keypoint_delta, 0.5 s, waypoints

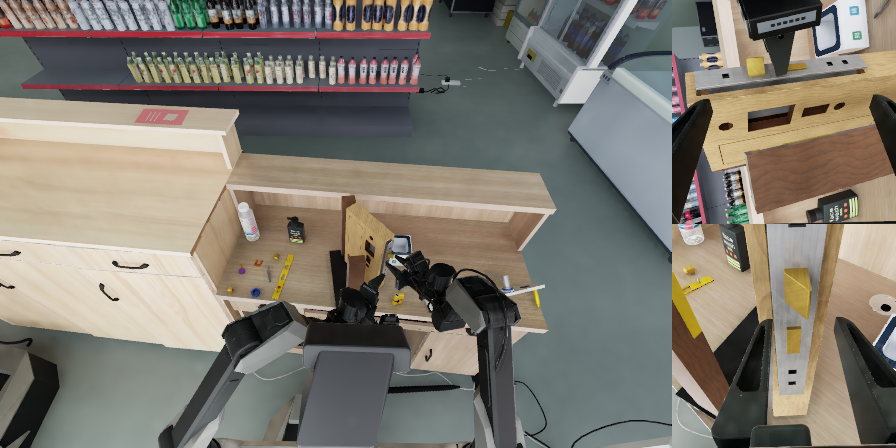R 173 790 526, -58 18 79, 80 -1 59, 34. L 117 763 416, 61 30 74, -13 95 -28, 89. Camera 1013, 0 76 65, 100 0 0

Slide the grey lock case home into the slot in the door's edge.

R501517497528510517474511477 L499501500502495502500503499
